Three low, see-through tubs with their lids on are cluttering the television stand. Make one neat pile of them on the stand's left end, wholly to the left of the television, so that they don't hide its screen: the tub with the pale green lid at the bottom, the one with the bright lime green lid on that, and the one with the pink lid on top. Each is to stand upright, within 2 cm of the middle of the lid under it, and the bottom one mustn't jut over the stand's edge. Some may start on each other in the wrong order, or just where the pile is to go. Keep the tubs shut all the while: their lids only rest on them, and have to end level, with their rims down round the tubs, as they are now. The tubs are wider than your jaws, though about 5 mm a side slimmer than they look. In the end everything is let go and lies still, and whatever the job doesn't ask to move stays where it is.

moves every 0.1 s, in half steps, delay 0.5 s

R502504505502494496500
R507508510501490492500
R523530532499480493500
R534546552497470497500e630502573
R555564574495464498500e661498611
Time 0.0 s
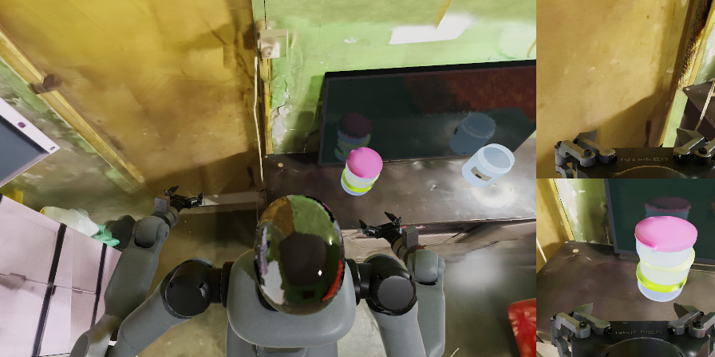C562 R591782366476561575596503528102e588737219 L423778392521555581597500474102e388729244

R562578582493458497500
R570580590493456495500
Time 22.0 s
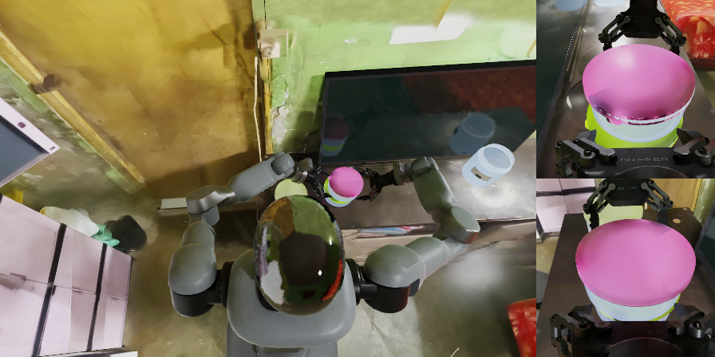C562 R586819410425566506507499600103e631729326 L565817408579562500501499400102e441743354

R517500501 L499496497
R510498502 L499498497
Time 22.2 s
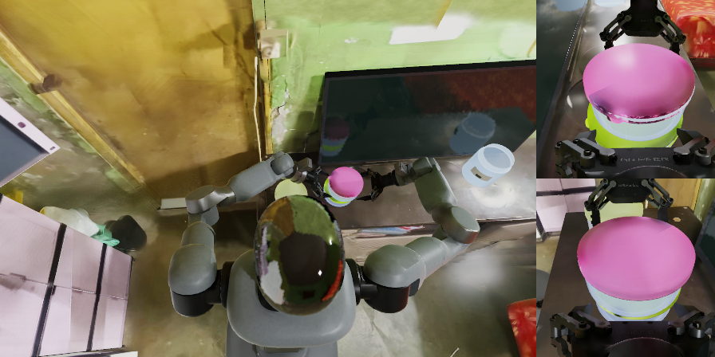C562 R588820409425566506507499600103e631729327 L564816408579562500501499400102e440743354

R505498502
R501496503
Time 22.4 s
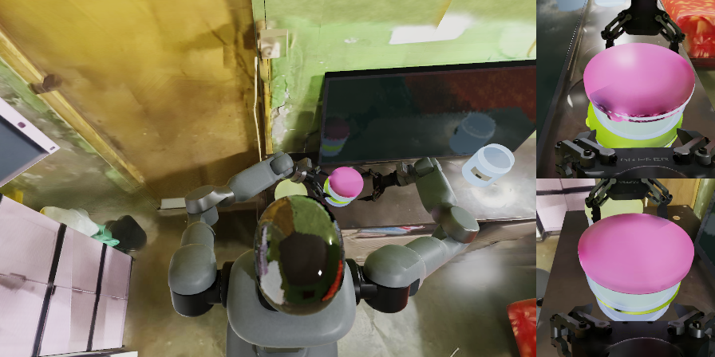C562 R589820409425566506507499600103e631729327 L564816408579562500501499400102e440743354

R499496502 Le498492505
R499496502 Le498492505
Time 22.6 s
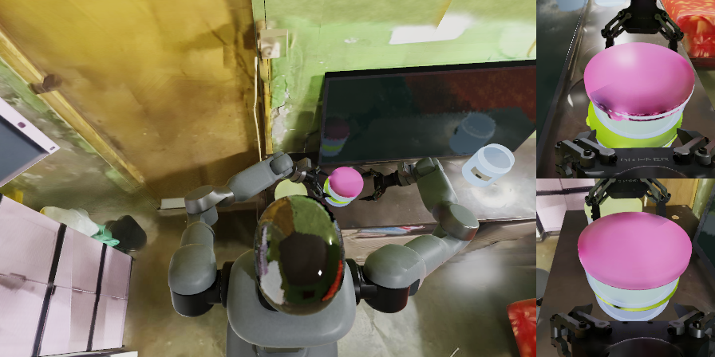C562 R591820409425566506507499600103e631728328 L564816408579562500501499400102e440743354

R501496503
R501496503
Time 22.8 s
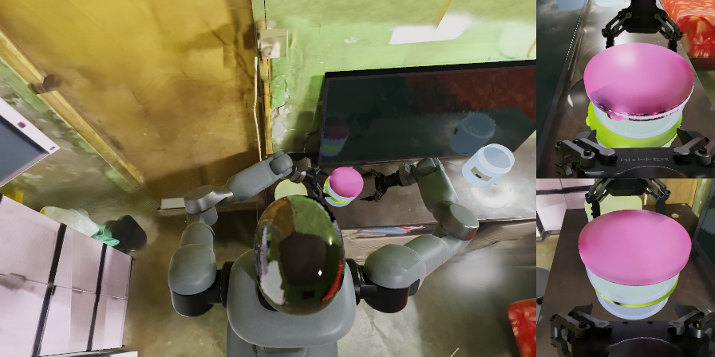C562 R591820409425566506507499600103e631728328 L564816408579562500501499400102e439743354

hold
hold
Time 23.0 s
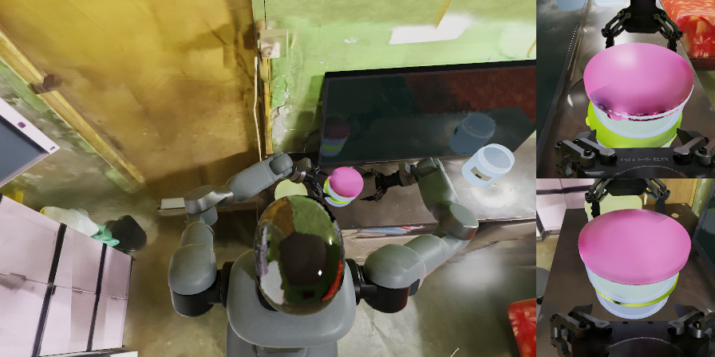C562 R591820409425566506507499600103e631728328 L564816408579561500501498400102e439742354

hold
hold
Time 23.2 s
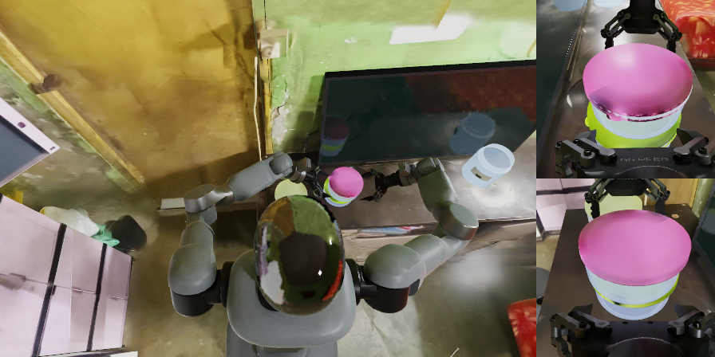C562 R591820409425566506507499600103e631728328 L564816408579562500501499400102e439742355

hold
hold
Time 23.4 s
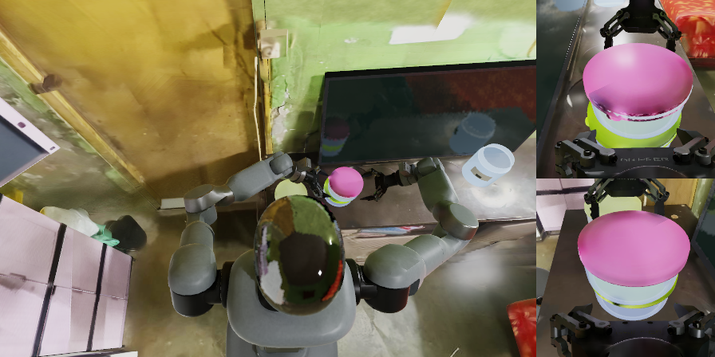C562 R591820410425566506507499600103e631728328 L564816408579562500501499400102e439742355

R498498499
R496498500 L498498499
R484492502 L491498500
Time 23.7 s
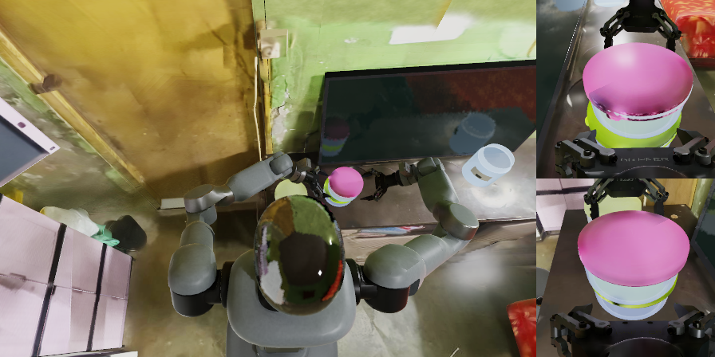C562 R591820410425566506507499600103e631728328 L564816408579562500501499400102e439742355

R473484501 L483498499
R468486499 L465488500
R468490499 L451476498
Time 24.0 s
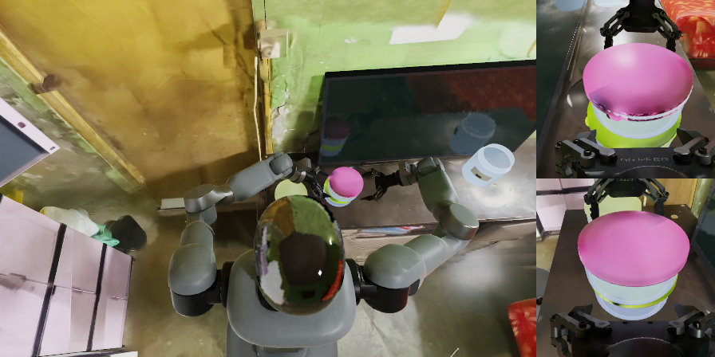C562 R591819410425566506507499600103e631728328 L564816408579562500501499400102e439742355

R471496500 L445480500499498502500
R476500500 L448488499
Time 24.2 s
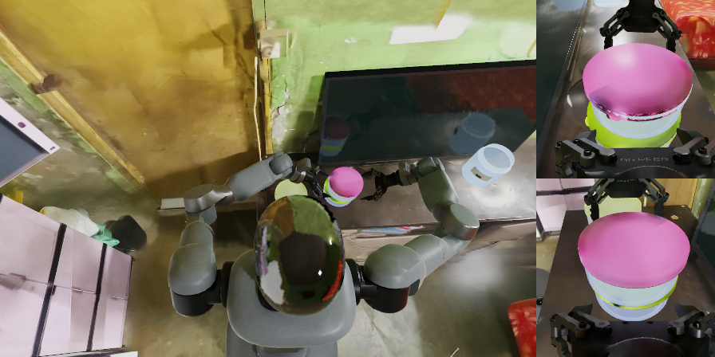C562 R590819410425566506508499600103e632727328 L563816408579562500501499400102e438741355

R485502500 L468508494500496504500
R489502500e501490507 L479524497499494506500
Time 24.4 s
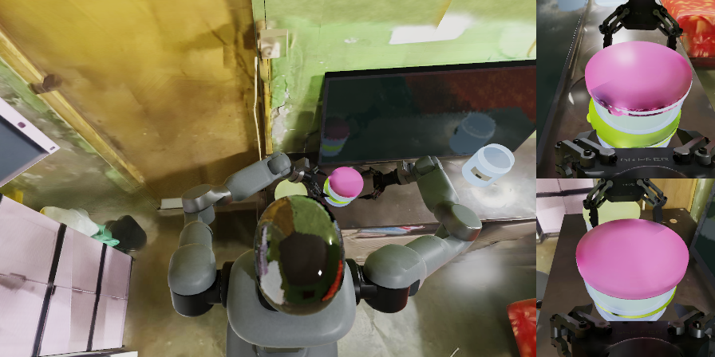C562 R587817410425566506508499600103e633726327 L560815408579562500501499400102e435741354

R501504498e501488507 L506534487498494504500
R510502498 L517542490499494506500
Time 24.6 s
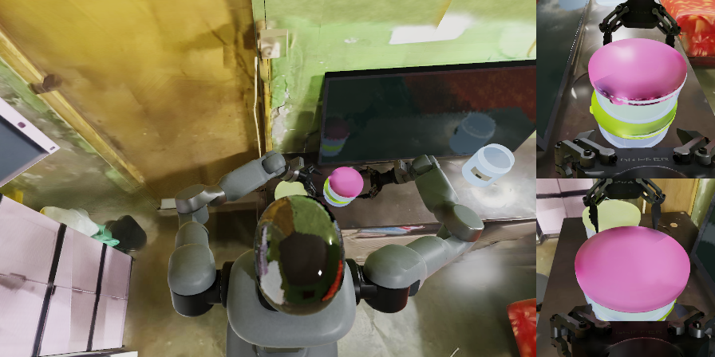C562 R584816411425566506507499600103e633726326 L553813409578562501502499400102e430740354

R532492497 L522540486498494505500
R547482497 L516532488498496504500
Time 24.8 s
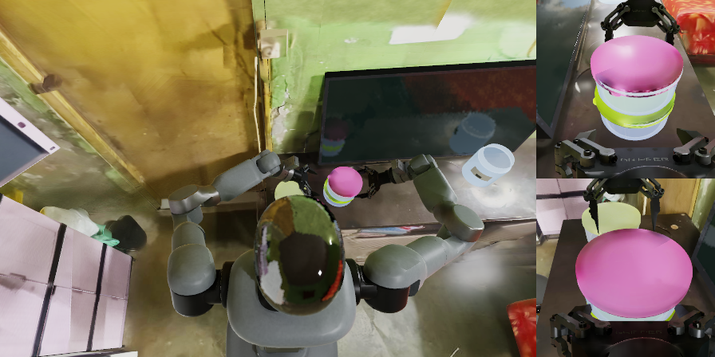C562 R582816411425566506507499600103e633726327 L549814409577563502504499400102e427740353

R564492500500502496500 L503522493
R568504500499502493500 L502512496
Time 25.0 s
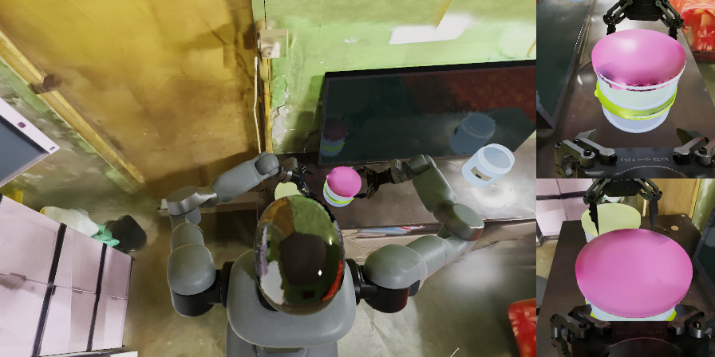C562 R582816411425566506507499600103e633725327 L549816409576564504506499400102e427741352

R547538499500502491500 L503504499
R522566501500502491500 L503504499
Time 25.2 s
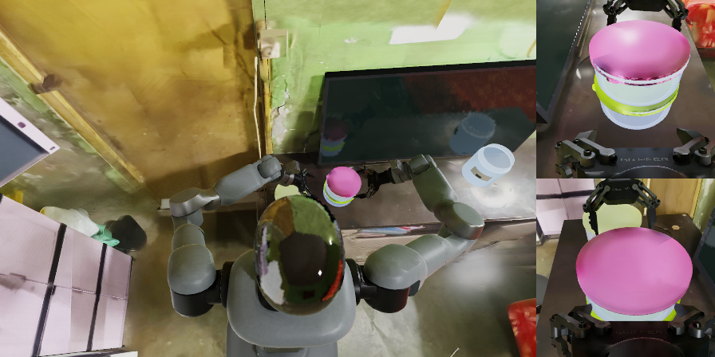C562 R583816410425566505506499600103e634724327 L552820407575566505508499400102e429742351

R497558497 L501504498
R495536496497500497500 L501504498
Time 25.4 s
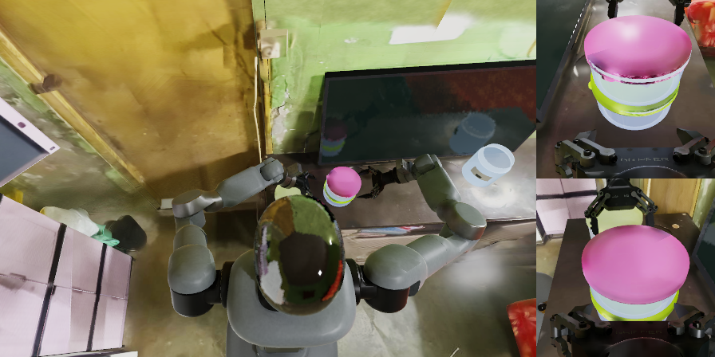C562 R590814410425566505507499600103e634723327 L552823406575566505509498400102e430743351

R500516500
R498508499
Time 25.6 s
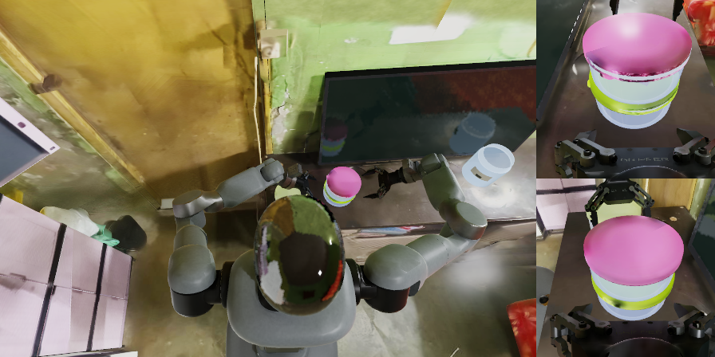C562 R596816410428569507508499600103e633724328 L552823406575566505509498400102e430743351

R498504499
hold
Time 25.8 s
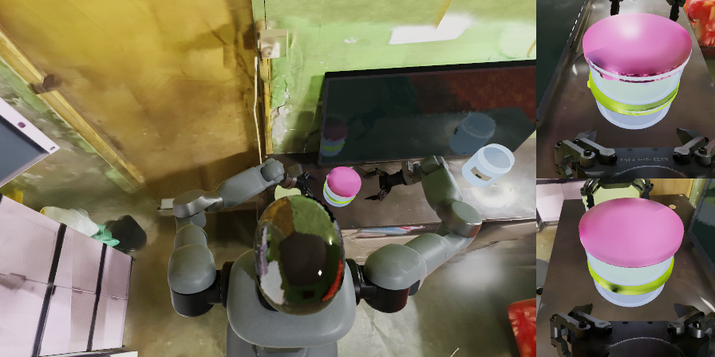C562 R595823410429570506507499600103e631726329 L552823406575566505509498400102e430743351

R498504499
R498504499
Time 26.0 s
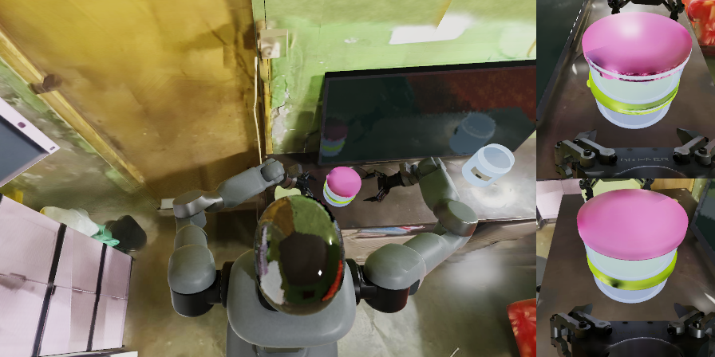C562 R596824410430571506508500600103e631726330 L552823406574567505509498400102e430744351

hold
hold
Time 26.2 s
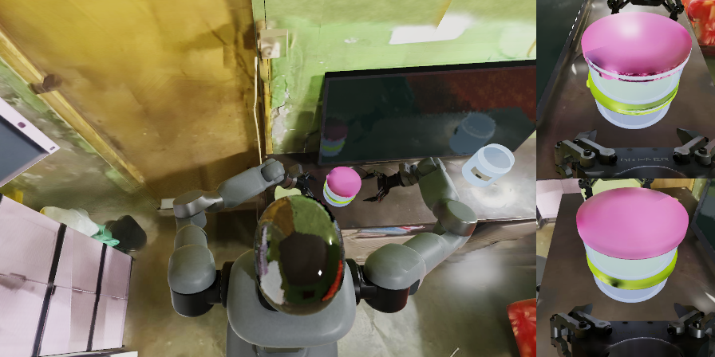C562 R596825410430571506508500600103e630727330 L552823406574567505509498400102e431744351

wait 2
R496504498 L504502502
R491506500 L508506501
R471518502 L528516501
R452526505 L542528503
R441532500 L551534503
R441534500 L545538507
R452524499 L537528505
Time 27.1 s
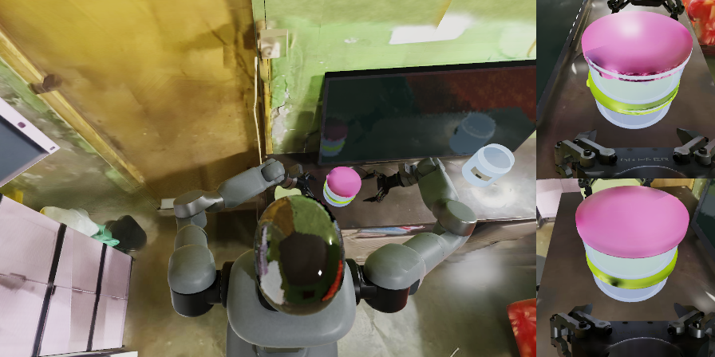C562 R595825410430571506508500600103e630727330 L553824406574567505509498400102e432744351

R460514497 L529516504
R475504498 L518504504
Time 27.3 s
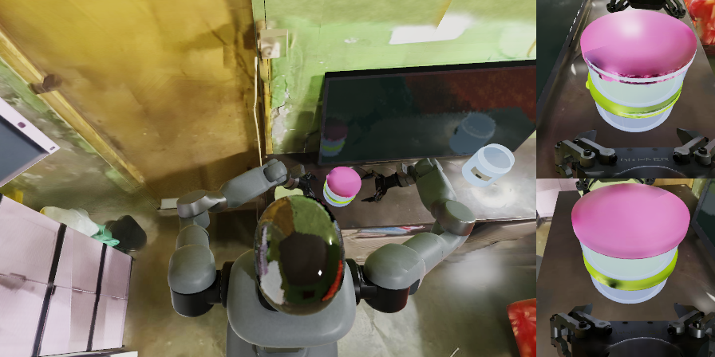C562 R591828411430571506508500600103e629728331 L558826406575566505508498400102e436745351

R482500496 L513500501
R486494498 L510494498
